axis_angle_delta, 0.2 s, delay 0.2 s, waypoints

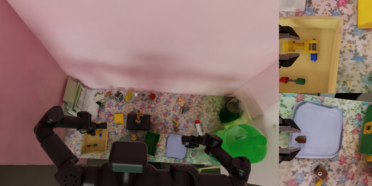R 246 -413 52, 1 31 -95, 100 -2 0, 37. L 290 336 49, -1 3 -100, -99 -17 1, 35. Camera 65 -43 1399, 40 2 -92, 6 -100 1

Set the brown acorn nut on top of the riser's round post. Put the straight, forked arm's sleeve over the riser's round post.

right position: 0.0 0.6 -1.6; rotation: 0.05 0.21 0.98 1.3; gripper: 3.8
left position: 0.0 -0.2 -1.6; rotation: -0.86 -0.46 0.21 1.3; gripper: 3.5
